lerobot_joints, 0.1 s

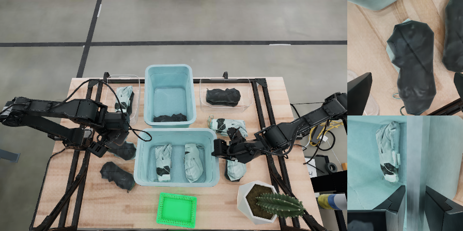R joints 25 70 51 -32 17 109, -88 -149 174, 3 68 -73, -2 -73 -68, 16. L joints -2 72 65 -77 5 26, -25 253 172, -9 -11 -99, -87 50 2, 80. Camera -260 7 934, 41 1 -91, 0 -100 -1
{"right_j1.pos": 24.7, "right_j2.pos": 69.6, "right_j3.pos": 50.6, "right_j4.pos": -32.3, "right_j5.pos": 17.4, "right_j6.pos": 109.4, "right_grip.pos": 20, "left_j1.pos": -2.1, "left_j2.pos": 71.8, "left_j3.pos": 64.7, "left_j4.pos": -76.5, "left_j5.pos": 4.7, "left_j6.pos": 26.4, "left_grip.pos": 99}

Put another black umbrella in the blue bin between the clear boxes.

{"right_j1.pos": 24.7, "right_j2.pos": 69.6, "right_j3.pos": 50.6, "right_j4.pos": -32.3, "right_j5.pos": 17.4, "right_j6.pos": 109.4, "right_grip.pos": 0, "left_j1.pos": -2.6, "left_j2.pos": 70.1, "left_j3.pos": 61.8, "left_j4.pos": -75.4, "left_j5.pos": 4.0, "left_j6.pos": 24.4, "left_grip.pos": 100}
